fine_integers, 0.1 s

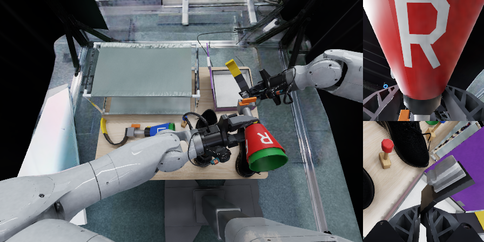R 493 -88 168, 10 56 -82, 72 53 45, 6. L 306 -6 328, 26 -96 2, -39 -12 -91, 45. Camera 165 202 792, 32 0 -95, -1 -100 0
49332,-8838,16755,-11693,-26201,-8768,622,30645,-589,32757,7144,-20084,21579,4487

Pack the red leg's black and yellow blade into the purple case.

50580,-10194,15491,-11400,-27117,-7674,0,30656,-582,32738,7150,-20094,21574,0
